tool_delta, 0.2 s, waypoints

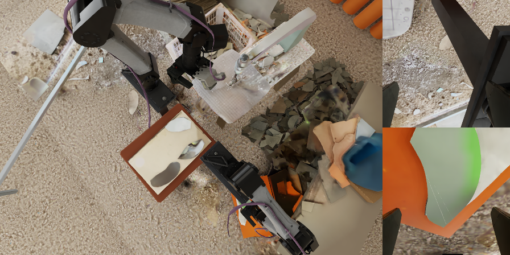R 327 1176 -222, 8 99 -7, -75 1 -66, 87. L -34 691 328, -6 96 -26, -64 -24 -73, 84. Camera 747, 0 98 18, 100 0 0

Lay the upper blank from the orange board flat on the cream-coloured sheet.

R491503504499498501501 L500500500500500500501
